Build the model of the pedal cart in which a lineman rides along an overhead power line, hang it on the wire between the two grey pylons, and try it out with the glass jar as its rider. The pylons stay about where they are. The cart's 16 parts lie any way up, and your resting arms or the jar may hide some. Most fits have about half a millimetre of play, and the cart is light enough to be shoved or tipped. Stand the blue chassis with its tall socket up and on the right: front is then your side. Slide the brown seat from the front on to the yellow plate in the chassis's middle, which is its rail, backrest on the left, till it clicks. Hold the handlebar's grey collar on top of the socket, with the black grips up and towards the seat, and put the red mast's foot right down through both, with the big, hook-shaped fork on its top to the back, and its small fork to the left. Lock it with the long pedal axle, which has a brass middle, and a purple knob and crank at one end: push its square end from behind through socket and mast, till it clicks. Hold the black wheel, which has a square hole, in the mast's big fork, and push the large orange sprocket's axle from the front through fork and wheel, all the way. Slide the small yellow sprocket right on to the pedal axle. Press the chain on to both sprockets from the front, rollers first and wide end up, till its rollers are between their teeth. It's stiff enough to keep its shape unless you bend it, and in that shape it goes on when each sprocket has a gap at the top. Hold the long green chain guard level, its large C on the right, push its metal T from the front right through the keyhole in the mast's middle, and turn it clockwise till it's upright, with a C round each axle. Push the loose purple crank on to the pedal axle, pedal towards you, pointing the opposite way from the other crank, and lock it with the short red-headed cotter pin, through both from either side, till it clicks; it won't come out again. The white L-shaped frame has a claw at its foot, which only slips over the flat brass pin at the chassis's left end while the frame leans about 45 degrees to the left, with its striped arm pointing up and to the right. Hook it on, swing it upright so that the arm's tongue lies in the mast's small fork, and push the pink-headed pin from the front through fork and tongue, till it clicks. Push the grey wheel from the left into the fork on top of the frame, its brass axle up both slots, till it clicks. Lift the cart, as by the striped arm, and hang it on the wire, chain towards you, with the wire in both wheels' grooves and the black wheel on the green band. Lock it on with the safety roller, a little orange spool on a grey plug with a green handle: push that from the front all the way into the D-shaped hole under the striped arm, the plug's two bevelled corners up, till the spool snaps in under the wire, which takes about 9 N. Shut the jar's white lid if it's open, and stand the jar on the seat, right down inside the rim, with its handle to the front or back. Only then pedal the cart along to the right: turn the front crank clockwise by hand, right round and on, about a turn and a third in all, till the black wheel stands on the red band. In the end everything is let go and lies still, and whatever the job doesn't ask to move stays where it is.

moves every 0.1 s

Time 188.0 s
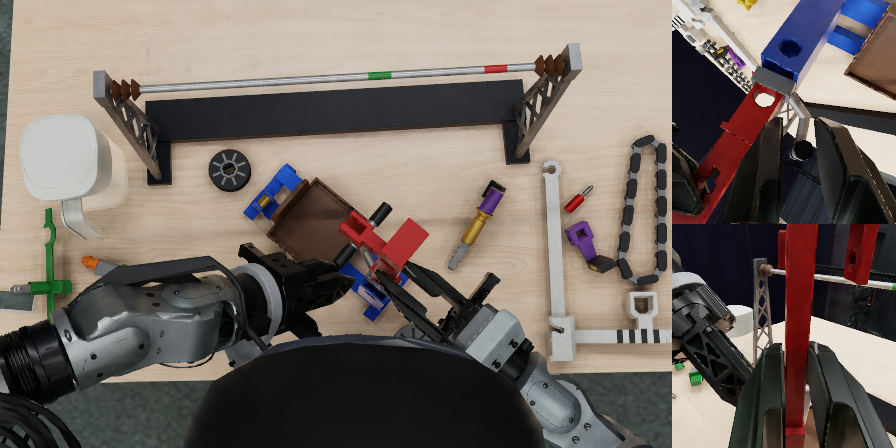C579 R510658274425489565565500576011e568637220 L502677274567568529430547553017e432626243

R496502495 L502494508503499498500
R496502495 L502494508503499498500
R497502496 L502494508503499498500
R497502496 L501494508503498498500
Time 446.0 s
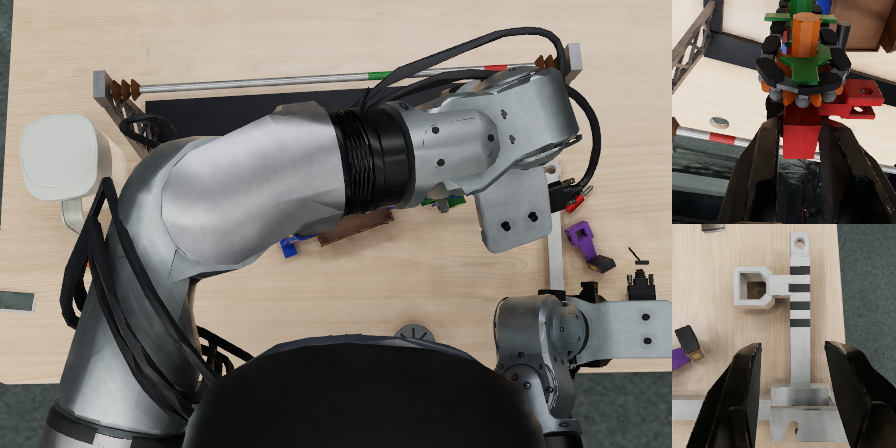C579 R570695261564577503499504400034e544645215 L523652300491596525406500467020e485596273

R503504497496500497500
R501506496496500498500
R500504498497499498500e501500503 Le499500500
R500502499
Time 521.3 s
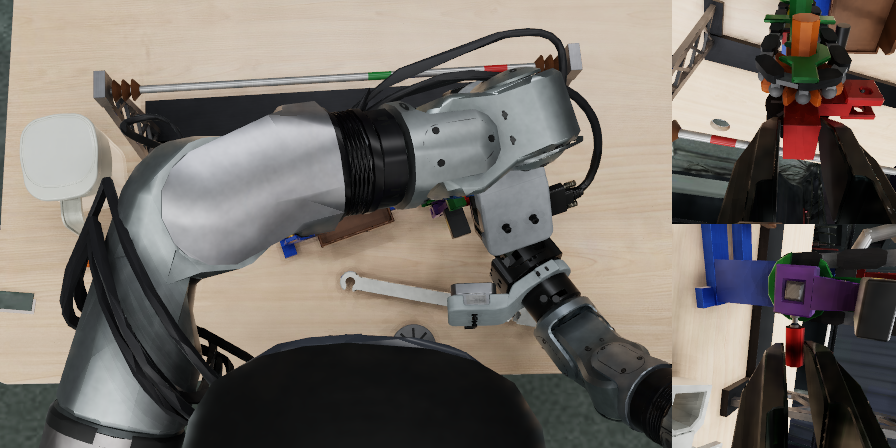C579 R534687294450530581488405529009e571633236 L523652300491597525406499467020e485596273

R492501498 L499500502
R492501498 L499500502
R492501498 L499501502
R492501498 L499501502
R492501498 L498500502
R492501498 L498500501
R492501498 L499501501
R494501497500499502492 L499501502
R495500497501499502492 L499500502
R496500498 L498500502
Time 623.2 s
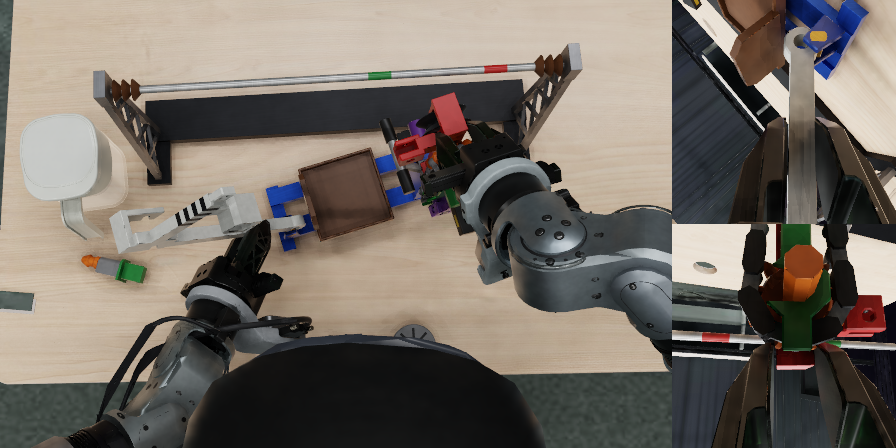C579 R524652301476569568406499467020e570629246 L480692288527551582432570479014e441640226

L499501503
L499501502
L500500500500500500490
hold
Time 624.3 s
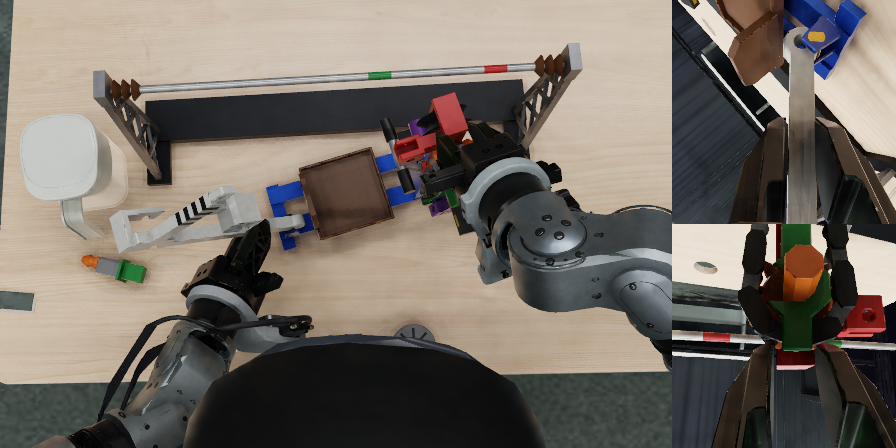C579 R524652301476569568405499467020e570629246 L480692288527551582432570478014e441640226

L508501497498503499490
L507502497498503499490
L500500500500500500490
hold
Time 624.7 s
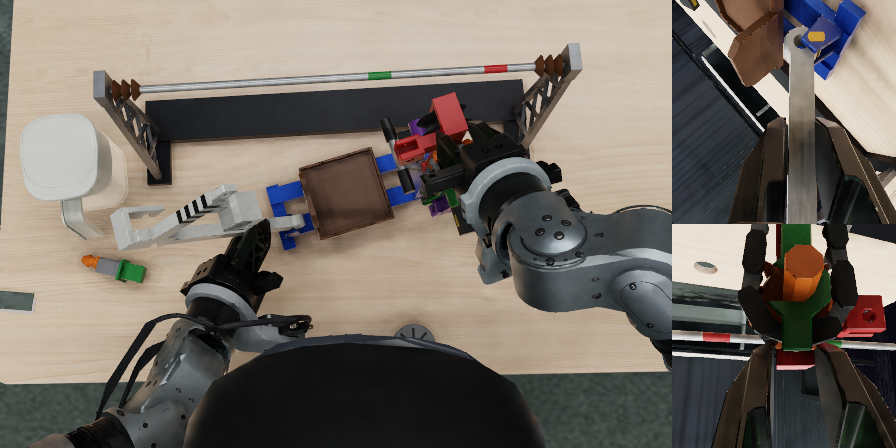C579 R524652301476569568406499467020e570629246 L480692288527552581432570479014e441640226

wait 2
L502502497499501500490
L503503495
L504504494498501499490
L503505494
L502507494
L501508495
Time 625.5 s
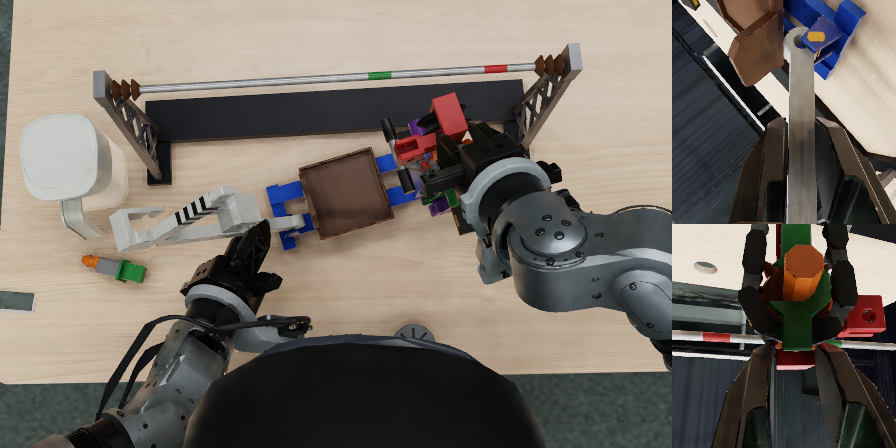C579 R524652301476569568406499467020e570629246 L480692288528550582432570480014e441640226

L500509494
L498508493
L500500500500500500490
hold
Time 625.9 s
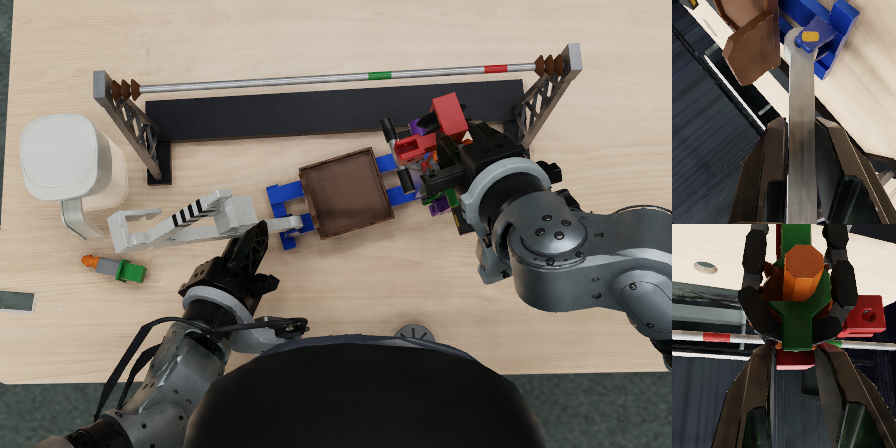C579 R524652301476569568406499467020e570629246 L479692288528550582432571480014e441640226

hold
hold
L504500498
L506501497499501499490
L508502496
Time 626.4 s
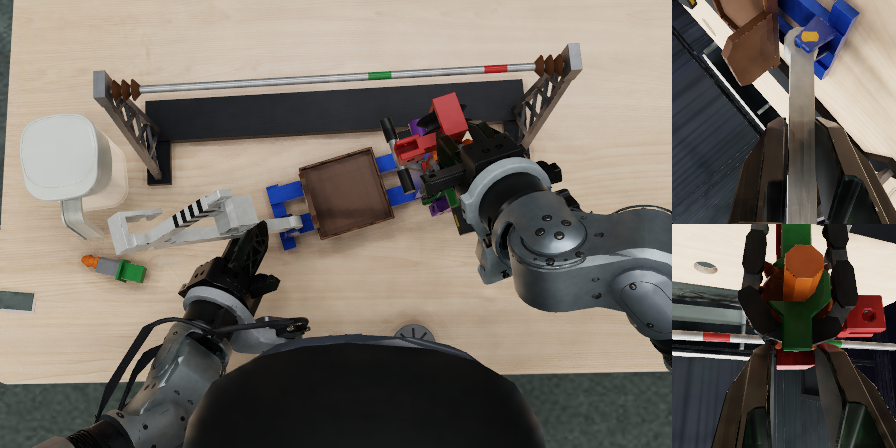C579 R524652301476569568406499467020e570629246 L479692288527550582432570479014e441640226

L500500500500500500490
hold
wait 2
L502502497
L504503495499501499490
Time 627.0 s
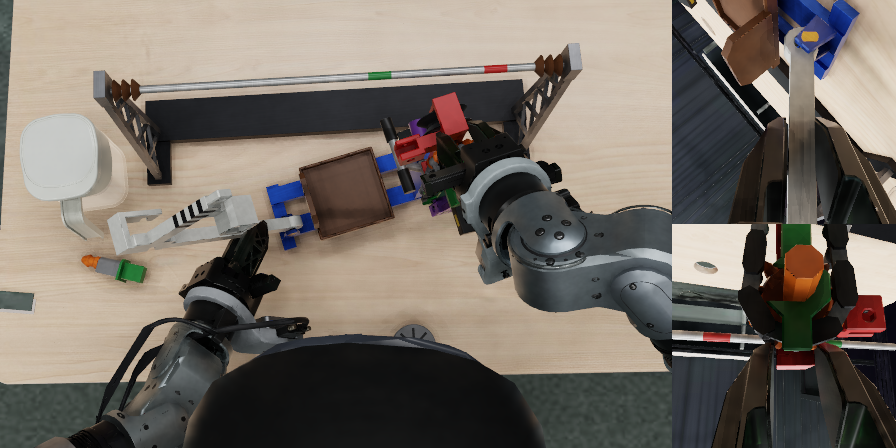C579 R524652301476569568406499467020e570629246 L479692288527550582432571479014e441641226

L504504493498502499490
L503505493
L502507494
L501508495498501500490
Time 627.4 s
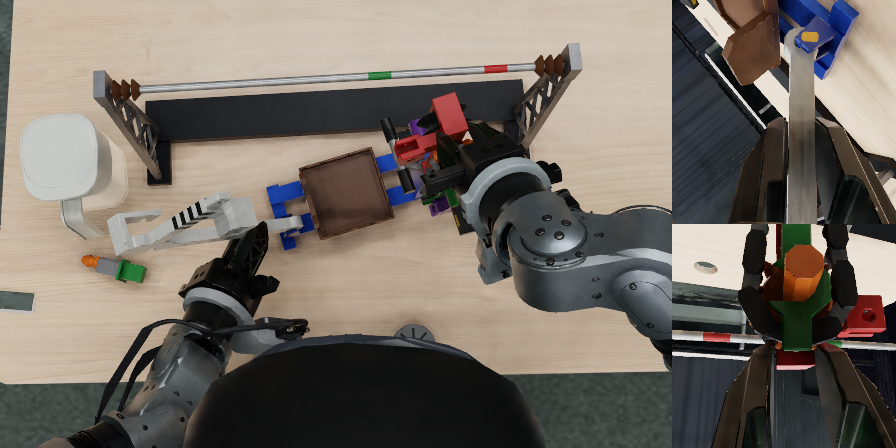C579 R524652301476569568406499467020e570629246 L479693288528549582432571481014e441641226

L500509495
L500509495
L500500500500500500490
hold
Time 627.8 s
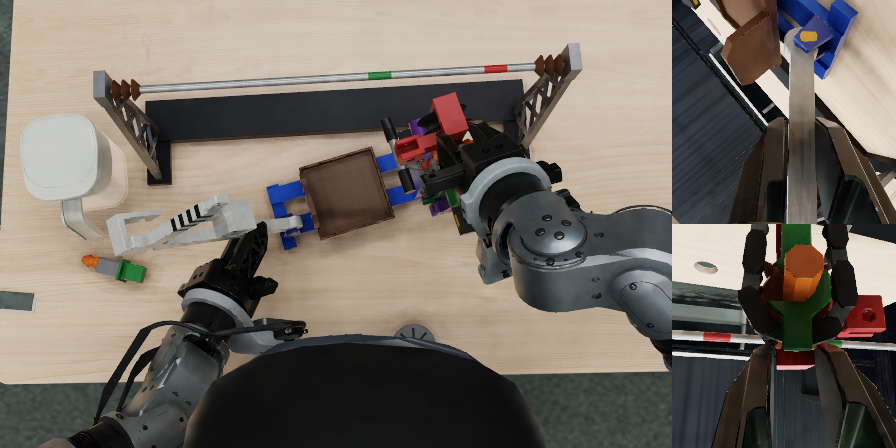C579 R524652301476569568405499467020e570629246 L479693288529548583432571482014e442641225

hold
hold
L500502499
L502502500
L505503501498501500490
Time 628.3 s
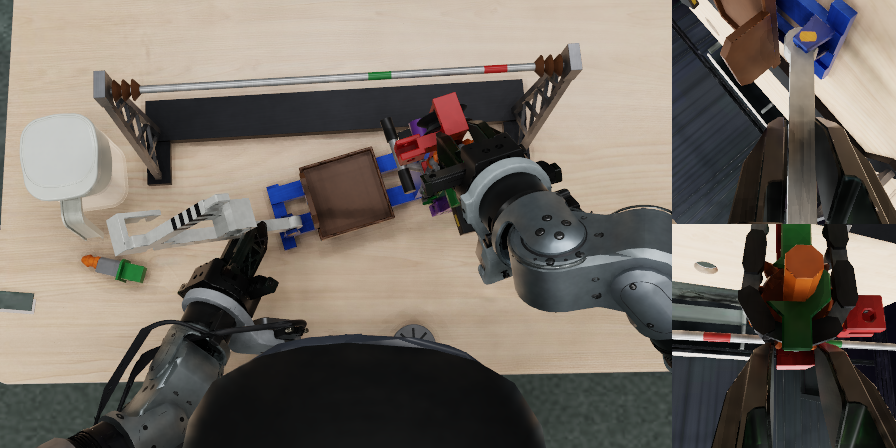C579 R524652301476569568405499467020e570629246 L479693288528549583432571481014e442641226

L507502501
L507504500
L507505498
L500500500500500500490
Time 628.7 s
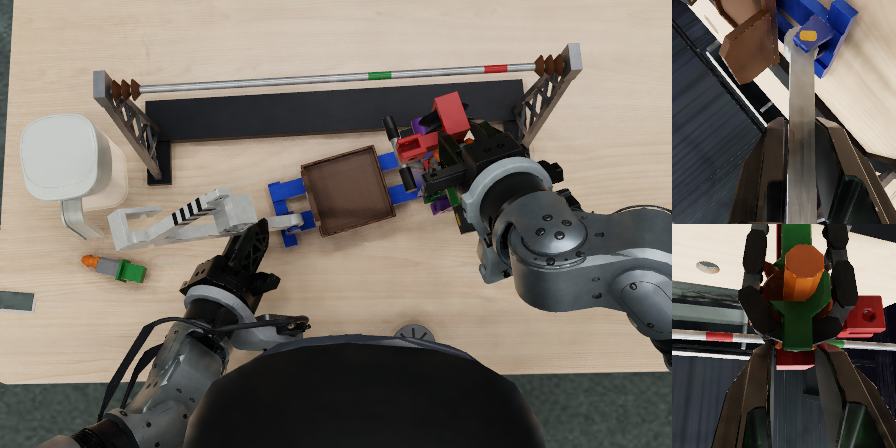C579 R524652301476569568405499468020e570629246 L479693289527548583432571481014e442641226

L500500500
hold
L502500499
L502500499
L505502499
L507503499
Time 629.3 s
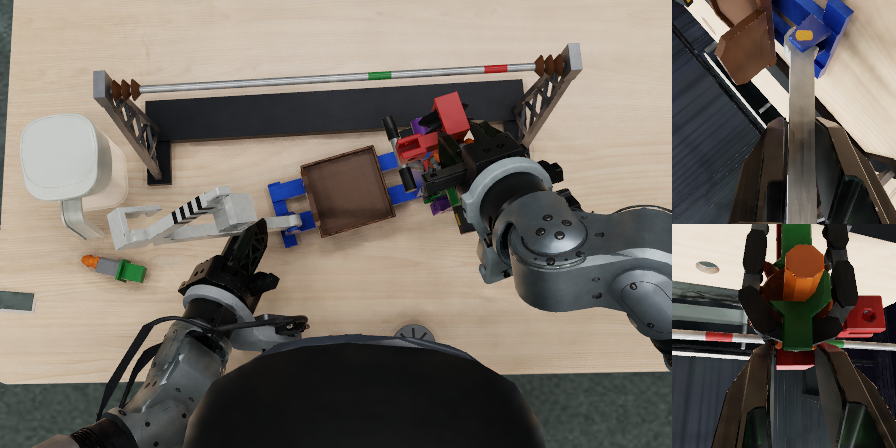C579 R524652301476569568405499468020e570629246 L479693288527549583432570480014e442641226

L508503500
L500500500500500500490
L500500500
hold
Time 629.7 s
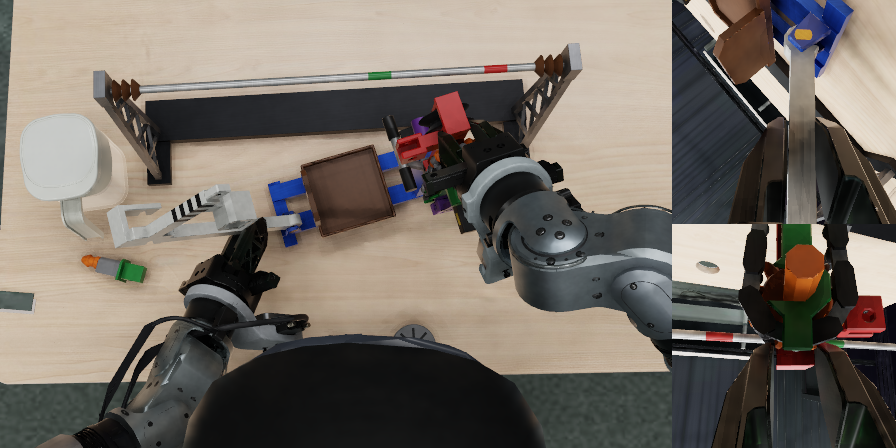C579 R524652301476569568405499468020e570629246 L479693289526549583432570480014e442641226

hold
L502500500
L504501498499501501490
L506501496499501503490
L507501495499502504490
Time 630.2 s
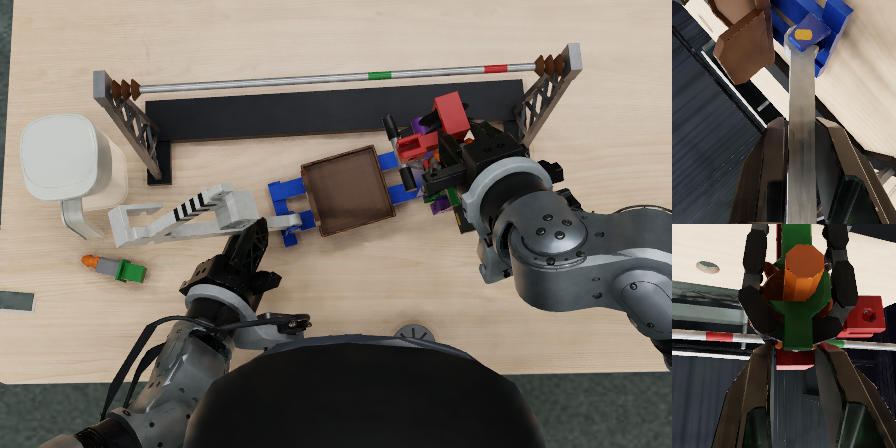C579 R524652301476569568405499468020e570629246 L479693289525550583431569479014e443641226

L508500496498502507490
L509500496497502510490
L509500496496502512490
L509499497495502512490
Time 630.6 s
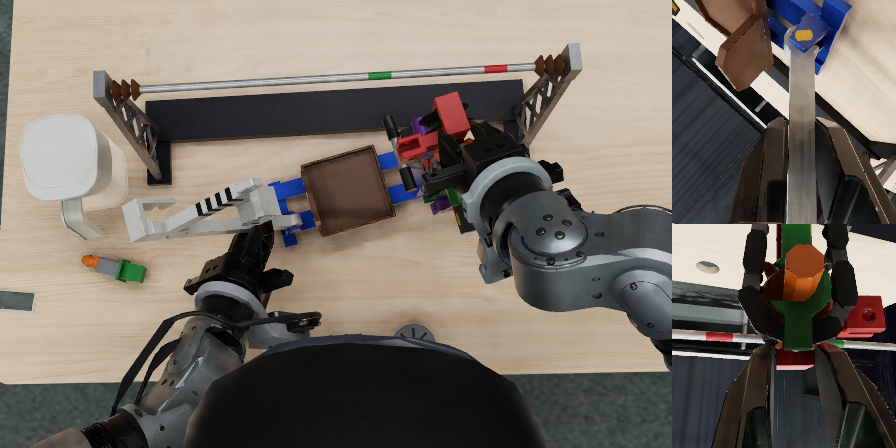C579 R524652301476569568405499468020e570629246 L480692289518554582423560478014e443642228

L510499497495502512490
L510500496495502512490
L509500496495502513490
L509500496495502513490e504500518
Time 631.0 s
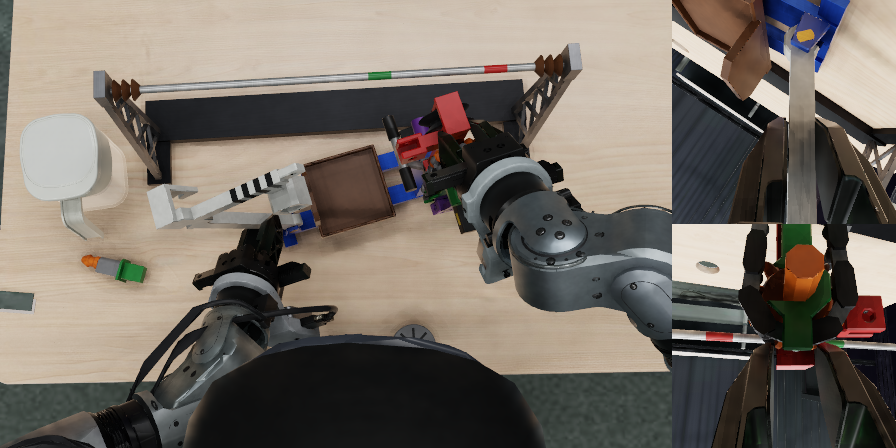C579 R524652301476569568405499468020e570629246 L482691289509561579415546475014e444642231

L510501496495502513490e505500520
L509502495495501512490
L508502495495501512490
L509502496495502512490
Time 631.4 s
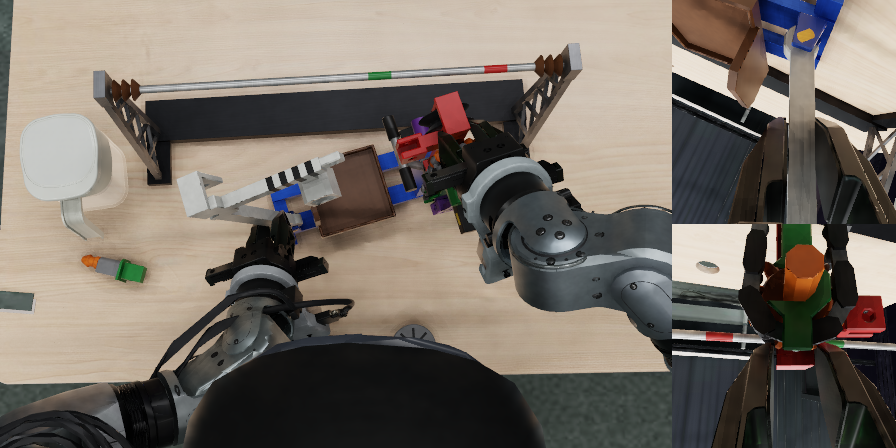C579 R524652301476569568405499468020e570629246 L483690290499565576409531471014e446642238

L509501496495502513490
L509502496494502513490e511498522
L508502497496502511490e510497522
L507503496496502507490
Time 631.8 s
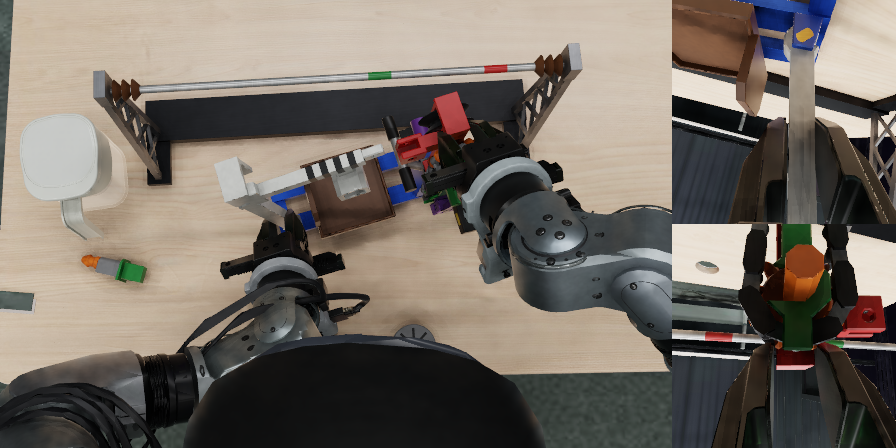C579 R524652301476569568405499468020e570629246 L485690290489568573406516471014e449642244

L505503496497501504490
L505503496498502503490
L505503497
L504503497e503499506
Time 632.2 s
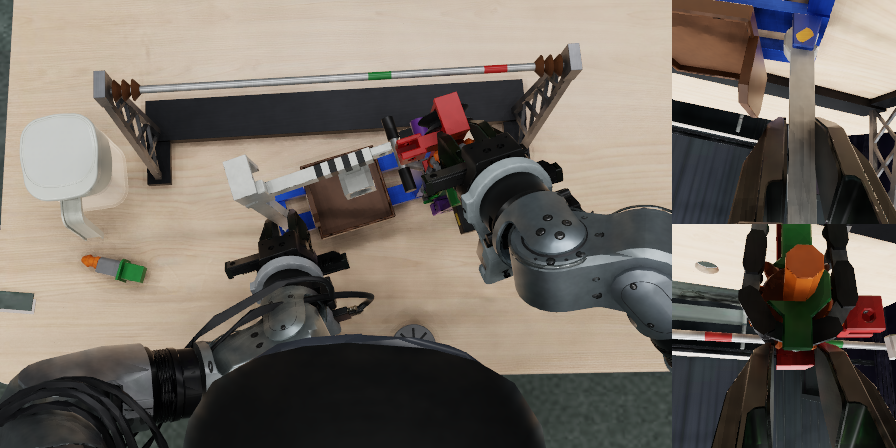C579 R524652301476569568405499467020e570629246 L485689290486568572405512470014e451641246

L504503497e502498505
L504503497
L504503497
L504503497
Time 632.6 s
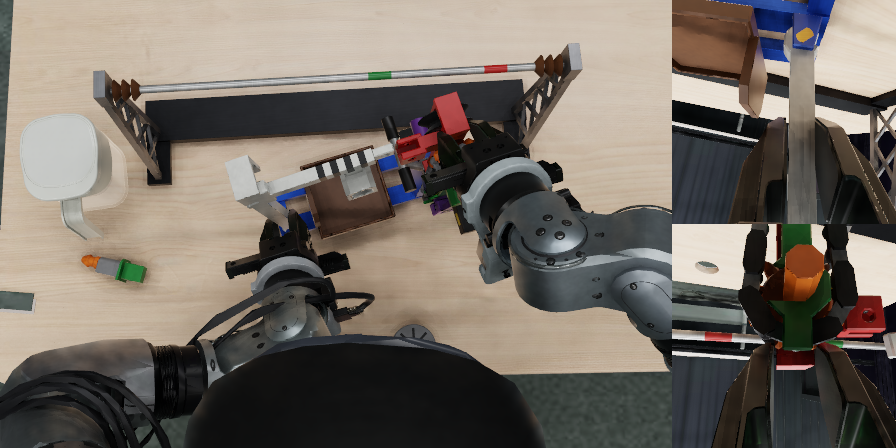C579 R524652301476569568405499467020e570629246 L485689290486568572405512470014e451641247

L504502497
L504502497
L504502497498502500490
L504501498
L505502498498502501490
L505502498498501502490
L504502498498501503490e506497509
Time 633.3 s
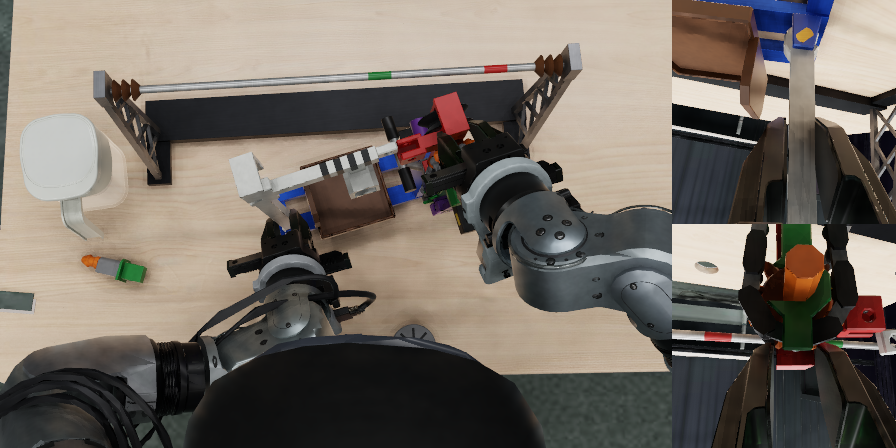C579 R524652301476569568405499467020e570629246 L486689290485569571405510470014e451641248

L504502498499501503490e506497511
L504502498499501502490
L504502498499501502490
L504502498498501503490
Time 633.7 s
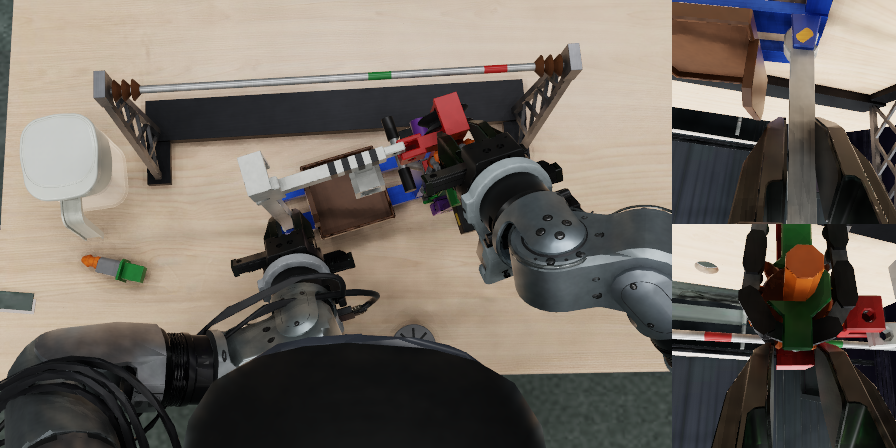C579 R524652301476569568405499467020e570629246 L486689290482569571405506470014e453640251

L505502499497501505490
L505502499497501505490
L505502499497501505490
L504502499498501503490e507497508
